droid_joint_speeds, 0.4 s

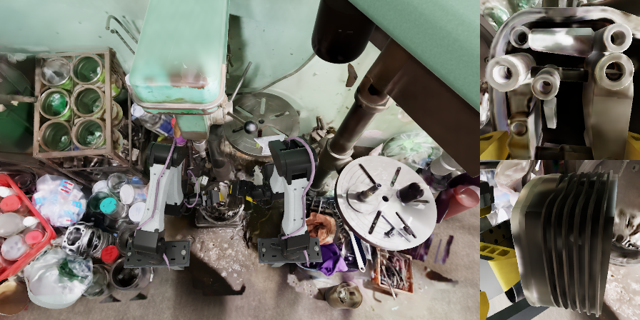R joints 10 123 23 33 -43 25, 234 -65 284, 17 72 -67, -4 -67 -74, 94. L joints -11 158 31 77 56 -31, 237 35 232, 19 -88 -43, -15 -46 87, 64. Camera -124 -40 1289, 46 -2 -89, -3 -100 1

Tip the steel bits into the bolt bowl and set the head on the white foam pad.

[0.24, 0.35, 0.15, 0.33, 0.11, 0.25, 0.00, 0.00, 0.00, 0.00, 0.00, 0.00, 0.00, 0.75]
